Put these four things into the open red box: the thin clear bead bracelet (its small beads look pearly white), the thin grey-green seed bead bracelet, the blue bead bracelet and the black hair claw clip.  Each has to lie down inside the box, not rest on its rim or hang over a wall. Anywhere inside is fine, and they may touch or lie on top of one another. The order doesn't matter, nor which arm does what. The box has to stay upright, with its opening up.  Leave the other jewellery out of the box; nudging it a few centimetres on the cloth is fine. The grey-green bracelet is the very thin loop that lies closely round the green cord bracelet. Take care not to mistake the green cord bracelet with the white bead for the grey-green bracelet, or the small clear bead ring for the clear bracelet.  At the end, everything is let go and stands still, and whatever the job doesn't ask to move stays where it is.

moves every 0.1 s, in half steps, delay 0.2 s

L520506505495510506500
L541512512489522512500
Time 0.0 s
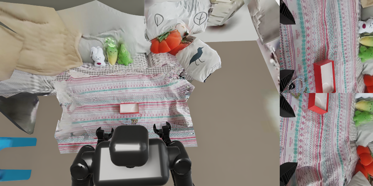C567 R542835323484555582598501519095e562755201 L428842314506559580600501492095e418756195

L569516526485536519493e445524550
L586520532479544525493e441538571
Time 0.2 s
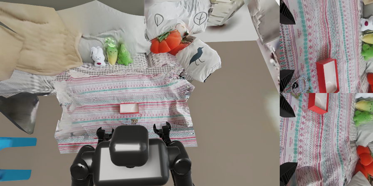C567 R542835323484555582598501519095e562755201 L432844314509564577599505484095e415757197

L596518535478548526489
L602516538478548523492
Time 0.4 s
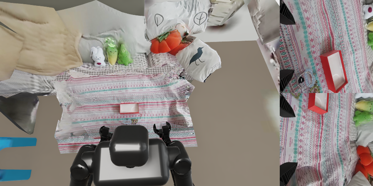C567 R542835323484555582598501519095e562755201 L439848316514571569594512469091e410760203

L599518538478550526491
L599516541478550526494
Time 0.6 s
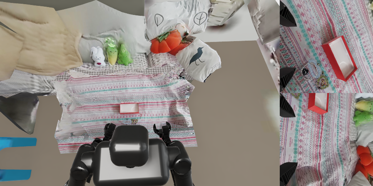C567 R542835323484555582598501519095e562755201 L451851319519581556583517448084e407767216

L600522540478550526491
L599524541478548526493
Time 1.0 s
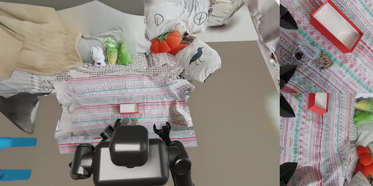C567 R542835323484555582598501519095e562755201 L468856323519591536561518422076e410774243

L569546535480550530494
L553552531480550530500
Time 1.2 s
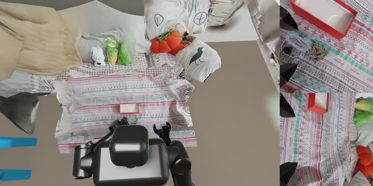C567 R542835323484555582598501519095e562755201 L478860326516596525544515412072e416774260

L529544525485538524500
L513534521489528517500
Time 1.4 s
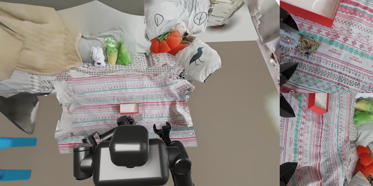C567 R542835323484555582598501519095e562755201 L485866328510598514526511404069e423772274

L500520508493514510500
L497504509
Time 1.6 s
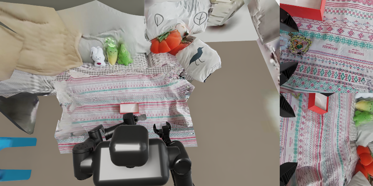C567 R542835323484555582598501519095e562755201 L487870329506599509516508402068e429769281

hold
hold
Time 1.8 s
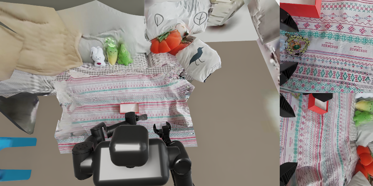C567 R542835323484555582598501519095e562755201 L487870330504600508514508401068e430768283

hold
hold
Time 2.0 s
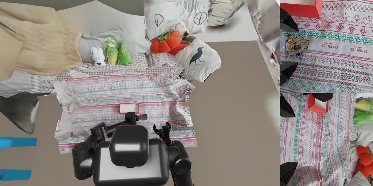C567 R542835323484555582598501519095e562755201 L487870330504600508514508401068e431768283

L497506503
L493510504500504500500
L496510504
L496510504
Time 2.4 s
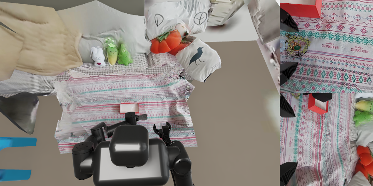C567 R542835323484555582598501519095e562755201 L486871330504600508513507401068e431768283

L497514503
L500510500
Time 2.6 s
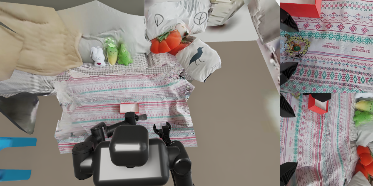C567 R542835323484555582598501519095e562755201 L485872331504600508512507401068e431768283

L501508499
L501508499
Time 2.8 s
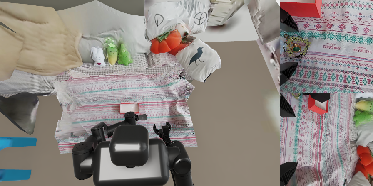C567 R542835323484555582598501519095e562755201 L485873331504600508512508401068e431768283

L501508499
L501508499
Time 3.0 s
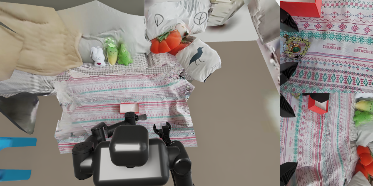C567 R542835323484555582598501519095e562755201 L485874331504600508512508401068e432768283

L503508497
L503508497
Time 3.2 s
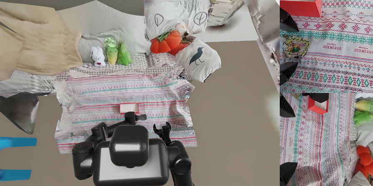C567 R542835323484555582598501519095e562755201 L485874331504600508512508401068e432768283

L503508497
L500500500
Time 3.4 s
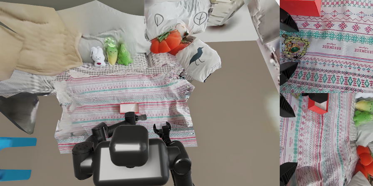C567 R542835323484555582598501519095e562755201 L485875331504600508512508401070e433768283

L500500500
hold
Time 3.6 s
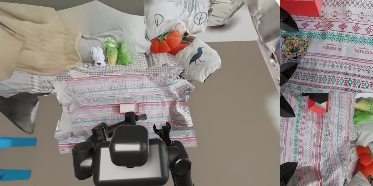C567 R542835323484555582598501519095e562755201 L485875332504600508513508401070e433768283

L501500499
hold
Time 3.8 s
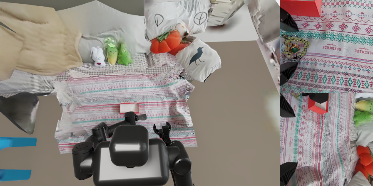C567 R542835323484555582598501519095e562755201 L485875332504600508512508401070e432768283

L501498499500500500492
L501496499500500500493
L501496499500500500487
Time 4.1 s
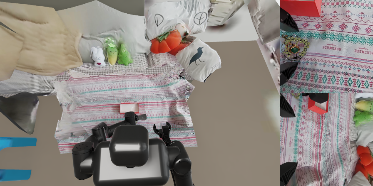C567 R542835323484555582598501519095e562755201 L485875331504600508512508401068e432768283

L500498500500500500490
L499498501500500500489
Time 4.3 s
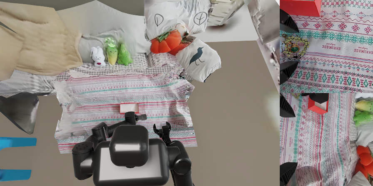C567 R542835323484555582598501519095e562755201 L486874331504600508513507401063e432768283

L497500503501500501491
L497500503503500500493
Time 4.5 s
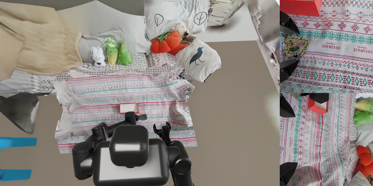C567 R542835323484555582598501519095e562755201 L486874331504600507513506401059e432768283

L496502504503500500494
L496502502501500501495
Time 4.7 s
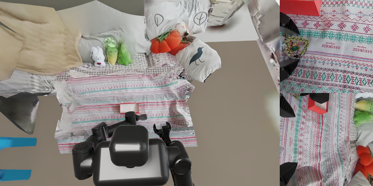C567 R542835323484555582598501519095e562755201 L486874331504600507513507401057e432768283

L497502500500500500495
L496494502500500500505
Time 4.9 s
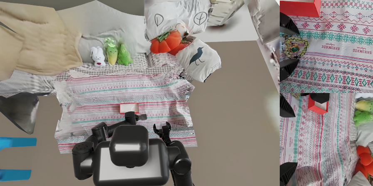C567 R542835323484555582598501519095e562755201 L486874331504600508513507401057e432768283

L497484500
L499466501
L504450501
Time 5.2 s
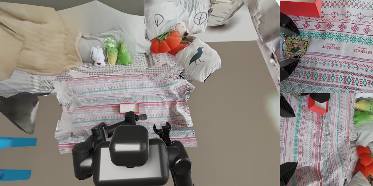C567 R542835323484555582598501519095e562755201 L485873331503600508513507401056e431768283

L503442503
L503440503
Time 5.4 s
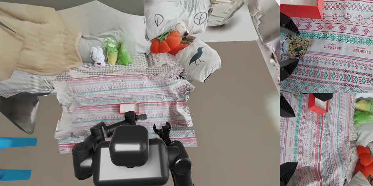C567 R542835323484555582598501519095e562755201 L485868331503600507513507401056e429767284

L503464503
L504486504
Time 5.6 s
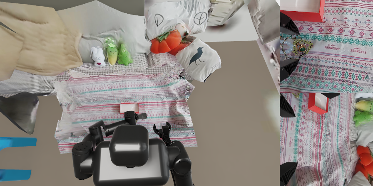C567 R542835323484555582598501519095e562755201 L485862331503600507513507401056e427767285

hold
hold
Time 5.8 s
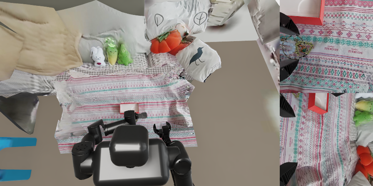C567 R542835323484555582598501519095e562755201 L485860331504600508513507401056e426766286

hold
L488486519501476496500
L477472539504450493500
L472470550504436490500
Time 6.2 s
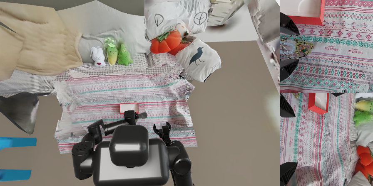C567 R542835323484555582598501519095e562755201 L483858334504599510524509403056e426767285

L474474547502432486500
L470484549502430486500
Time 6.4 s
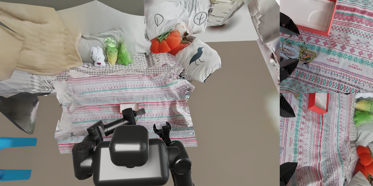C567 R542835323484555582598501519095e562755201 L481856339504599512540509409056e428768282

L466492548501430487500
L465500546501430487500
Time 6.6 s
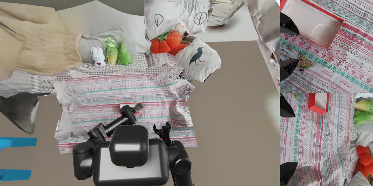C567 R542835323484555582598501519095e562755201 L478853345506599516561509421056e432770279

L462504549501430487500
L456506555503428489500
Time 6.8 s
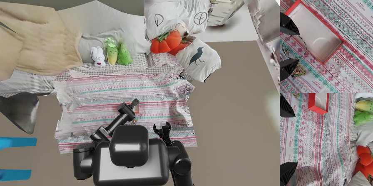C567 R542835323484555582598501519095e562755201 L476853350506598518578507438056e436770278

L455506565504424487500
L463528551501442490500
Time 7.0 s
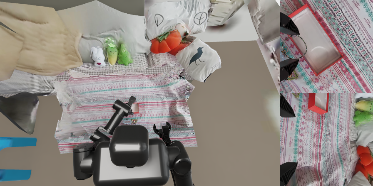C567 R542835323484555582598501519095e562755201 L473854353506598520589504455056e436770280

L467554532498464496500
L485556510499486499500
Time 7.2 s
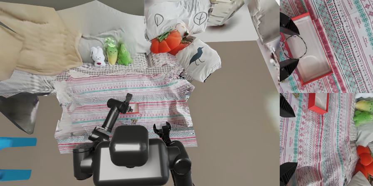C567 R542835323484555582598501519095e562755201 L469855360505597522597501476056e435769282

L494548500e488490519
L499526499499500501514e488492513
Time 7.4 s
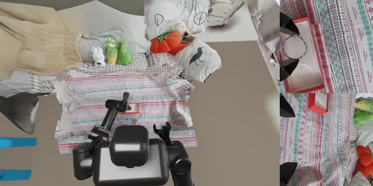C567 R542835323484555582598501519095e562755201 L468861361505597522598500482056e434767284

L489510500500502506507
L497500503
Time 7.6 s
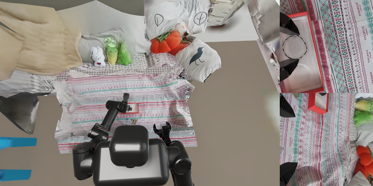C567 R542835323484555582598501519095e562755201 L468865360505598521598499482058e433767285

hold
hold
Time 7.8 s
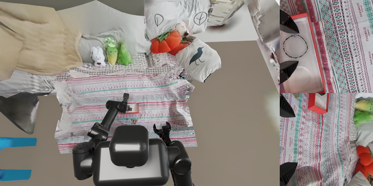C567 R542835323484555582598501519095e562755201 L468865361504598522598500481064e433766286

hold
hold
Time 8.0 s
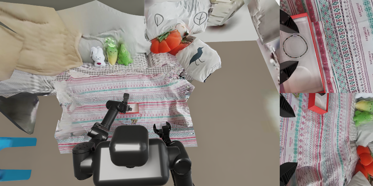C567 R542835323484555582598501519095e562755201 L468865361504598522598500481064e433766286

hold
hold
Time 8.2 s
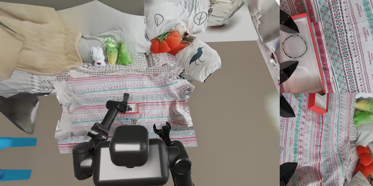C567 R542835323484555582598501519095e562755201 L468865361504597522598500481064e433767286

hold
L499478499
L500454500
L506444473497514500491
L511444442494526500491e455512477
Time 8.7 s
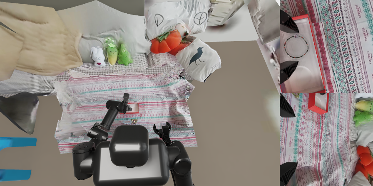C567 R542835323484555582598501519095e562755201 L468860360503598522598501481064e432767284

L516466405493530502478e449520458
L518486385494532503483
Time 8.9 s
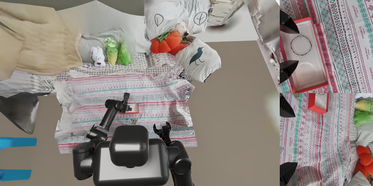C567 R542835323484555582598501519095e562755201 L469854355506598519596500473058e429768282

L527508369492534503473
L526518371492534503480
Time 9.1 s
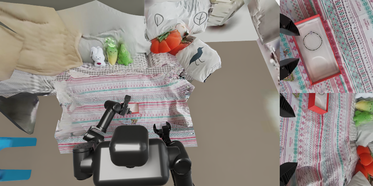C567 R542835323484555582598501519095e562755201 L471852344506598517592501462045e425771277

L520538392493532502475e458502474
L516554410493528502483e456494497
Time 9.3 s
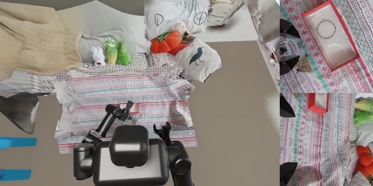C567 R542835323484555582598501519095e562755201 L473854331506599514587501451030e422772272

L501552452497516503489
L501544482499506501500
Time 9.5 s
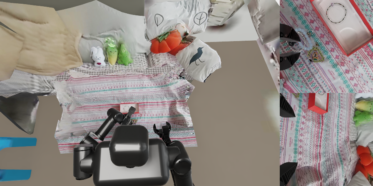C567 R542835323484555582598501519095e562755201 L475860322508599510582500443018e418772270

L497524500
L497506500
